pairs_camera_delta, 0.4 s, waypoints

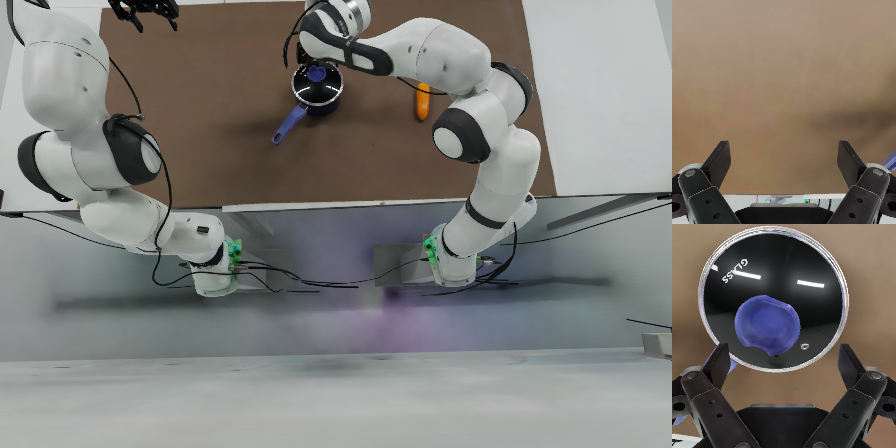R -43 -486 1094, -5 23 97, 98 -18 9, 87. L -468 -514 935, 2 28 96, 100 -5 0, 87. Camera 1137, 0 -21 -98

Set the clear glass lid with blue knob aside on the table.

R: position x=-20 y=+8 z=+44 rotation rx=+1.0 ry=+2.4 rz=-1.3 grip=-3
